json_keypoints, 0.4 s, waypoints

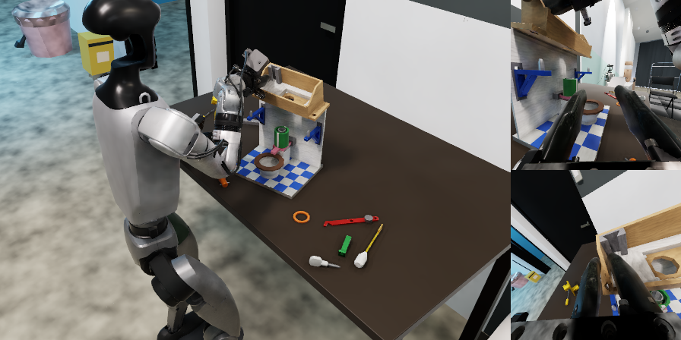R 372 58 259, 90 37 -21, 32 -91 -26, 10. L 253 30 116, 58 -75 32, -81 -58 9, 40. Camera -293 -829 783, 47 65 -60, 81 -58 0
{"right": {"points": [263.6, 12.9, 283.8, 367.3, 71.5, 262.4, 376.8, 44.3, 254.8]}, "left": {"points": [183.3, 119.9, 78.2, 228.5, 12.1, 118.5, 276.8, 47.1, 113.4]}}

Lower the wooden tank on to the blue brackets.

{"right": {"points": [262.6, 14.2, 274.8, 363.5, 70.6, 240.9, 370.0, 52.3, 235.9]}, "left": {"points": [183.1, 119.8, 78.0, 228.5, 12.0, 118.4, 277.0, 47.3, 113.3]}}
